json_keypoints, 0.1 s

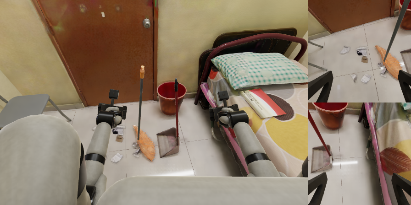R 590 -289 789, 73 -14 -67, 1 -98 22, 89. L 593 278 796, 76 14 -64, 1 -98 -20, 89. Base. Camera 64 56 1411, 69 1 -73, 1 -100 0
{"right": {"points": [503.2, -272.1, 869.3, 589.9, -236.0, 776.7, 591.1, -342.6, 800.8]}, "left": {"points": [501.8, 261.6, 872.6, 593.3, 224.2, 785.3, 592.4, 331.4, 807.0]}, "base": [0.0, 0.0, 0.000]}

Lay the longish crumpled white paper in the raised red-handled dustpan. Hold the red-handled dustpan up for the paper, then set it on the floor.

{"right": {"points": [503.2, -272.1, 869.3, 589.9, -236.0, 776.8, 591.2, -342.6, 800.9]}, "left": {"points": [501.9, 261.5, 872.8, 593.4, 224.2, 785.5, 592.5, 331.3, 807.3]}, "base": [8.6, 3.6, -0.006]}
